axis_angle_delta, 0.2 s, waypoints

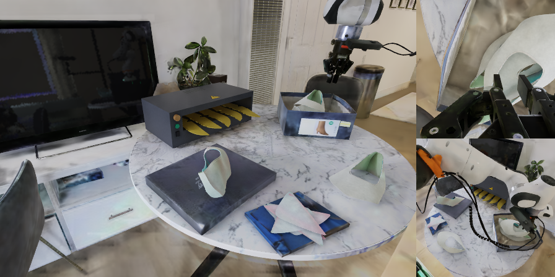R 575 -447 217, 8 6 -100, 47 88 8, 26. Camera 144 627 445, 69 -56 -45, -64 -77 -2

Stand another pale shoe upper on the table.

position: 2.6 -3.0 -2.5; rotation: 0.02 0.09 -1.00 8.3; gripper: 2.6
